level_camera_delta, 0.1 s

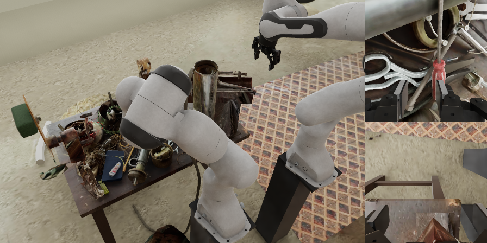R 343 840 1135, 2 100 2, 52 1 -85, 85. L -74 1061 964, 38 87 31, 38 -45 81, 30. Camera 1150, -1 73 68, 100 1 0

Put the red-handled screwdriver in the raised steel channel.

L506510518495490505501
